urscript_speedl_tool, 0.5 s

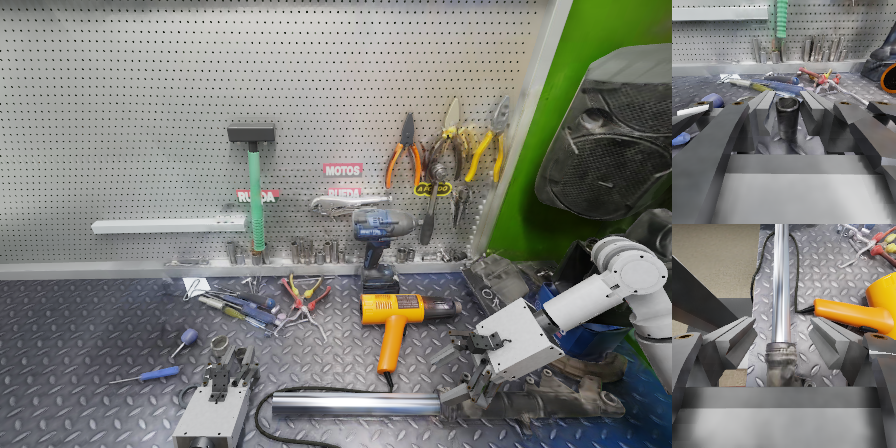R 195 570 327, -62 78 1, 0 -1 100, 60. L -204 614 410, 0 28 96, 100 1 -1, 27. Base. Camera 681, 0 56 83, 100 0 0

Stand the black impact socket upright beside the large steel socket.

speedl(in_tool([0.000, 0.000, 0.001, 0.00, 0.00, 0.00]), a=5) # right
rq_move(49) # right
speedl(in_tool([-0.010, -0.010, -0.005, 0.01, -0.01, 0.00]), a=5) # left
rq_move(213) # left
set_base([0.000, 0.000, 0.005])
